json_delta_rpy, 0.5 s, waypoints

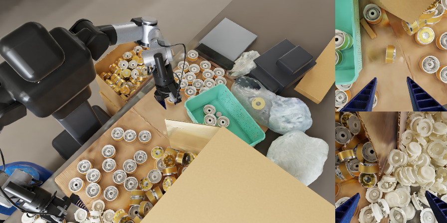R 434 -330 213, 77 19 -61, 25 -97 1, 103. L 368 297 247, 38 -14 -91, -34 -94 0, 50. Camera 732 -133 1288, -30 34 -89, 75 66 0

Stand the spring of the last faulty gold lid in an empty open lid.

{"left": {"position": {"x": -58.6, "y": -104.0, "z": 76.3}, "rotation": {"roll": -0.7, "pitch": -2.7, "yaw": -6.6}, "grip": 0.50}}
